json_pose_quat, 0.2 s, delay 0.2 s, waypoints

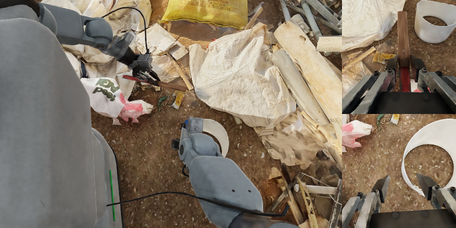R 311 145 145, 1 43 -90, 96 -26 -12, 55. L 263 412 191, 61 -33 -72, -47 -88 0, 23. Camera 196 -173 1008, 10 46 -88, 98 -21 0
{"right": {"position": [0.311, 0.145, 0.145], "rotation": [0.174, -0.782, -0.584, -0.133], "gripper": 0.055}, "left": {"position": [0.263, 0.412, 0.191], "rotation": [0.091, 0.900, -0.223, 0.363], "gripper": 0.023}}

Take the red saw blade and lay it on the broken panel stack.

{"right": {"position": [0.315, 0.151, 0.138], "rotation": [0.182, -0.799, -0.556, -0.139]}, "left": {"position": [0.264, 0.499, 0.190], "rotation": [0.018, 0.926, -0.045, 0.373], "gripper": 0.000}}
